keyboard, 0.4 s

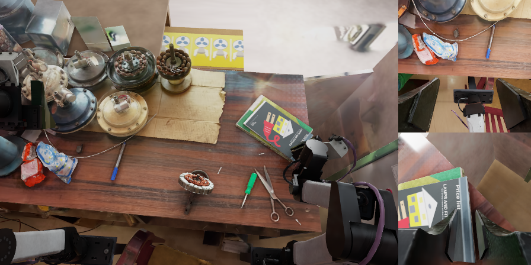R 371 794 322, 51 44 73, 65 36 -67, 27. L -390 507 268, 3 88 48, 100 -2 -3, 87. Camera 827, 0 90 43, 100 0 0

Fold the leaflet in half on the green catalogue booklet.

R> a1 f10 w1 x1
